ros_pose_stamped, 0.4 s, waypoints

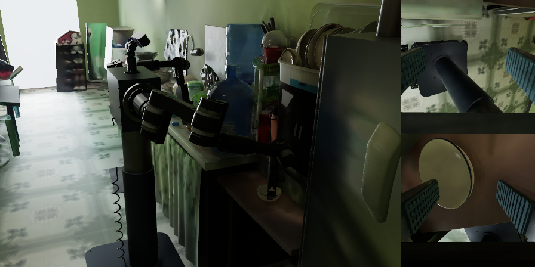R 517 -388 83, 23 45 -86, -43 -75 -50, 66. L 311 142 273, -1 -48 -88, 1 -88 48, 83. Camera -332 -1656 908, 35 87 -34, 93 -37 0
right_pose: {position: {x: 0.5173, y: -0.3879, z: 0.0829}, orientation: {x: -0.933, y: 0.247, z: -0.058, w: 0.255}}
right_gripper: {position: 0.0659}
left_pose: {position: {x: 0.3114, y: 0.1419, z: 0.2726}, orientation: {x: 0.969, y: 0.002, z: -0.007, w: 0.246}}
left_gripper: {position: 0.0834}

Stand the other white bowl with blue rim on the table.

right_pose: {position: {x: 0.5158, y: -0.3916, z: 0.0909}, orientation: {x: -0.931, y: 0.251, z: -0.061, w: 0.259}}
right_gripper: {position: 0.0844}
left_pose: {position: {x: 0.3108, y: 0.1410, z: 0.2724}, orientation: {x: 0.969, y: 0.002, z: -0.007, w: 0.246}}
left_gripper: {position: 0.0844}
